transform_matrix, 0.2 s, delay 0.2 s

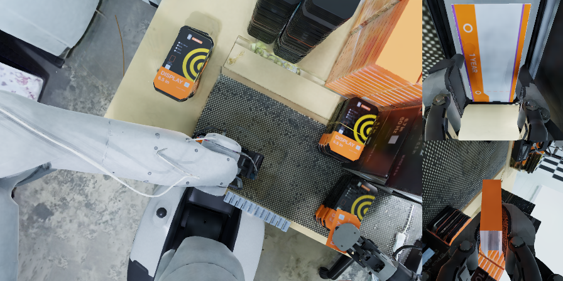R 216 -238 166, 36 80 -48, 0 52 85, 14. L 287 85 17, 1 0 -100, -100 7 -1, 52. Camera 337 107 708, -2 -1 -100, 30 -95 0
right matrix: -0.934 -0.003 0.358 0.216 0.304 0.519 0.799 -0.238 -0.188 0.855 -0.484 0.166; gripper: 0.014
left matrix: -0.068 -0.998 0.007 0.287 -0.998 0.068 -0.004 0.085 0.003 -0.008 -1.000 0.017; gripper: 0.052

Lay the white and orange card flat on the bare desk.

right matrix: -0.934 -0.004 0.358 0.216 0.304 0.519 0.799 -0.238 -0.188 0.855 -0.483 0.166; gripper: 0.010
left matrix: -0.069 -0.998 0.007 0.296 -0.998 0.069 -0.004 0.114 0.003 -0.008 -1.000 0.047; gripper: 0.048
